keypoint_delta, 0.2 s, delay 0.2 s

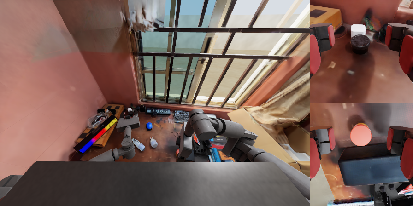R 189 739 232, 2 100 -1, 27 0 96, 106. L -273 712 615, -23 40 89, 97 2 24, 106. Base. Head 0 43. Camera 796, 0 68 73, 100 0 0

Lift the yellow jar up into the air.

R500511499502500505499500496 L500500500 B500500500 E500499
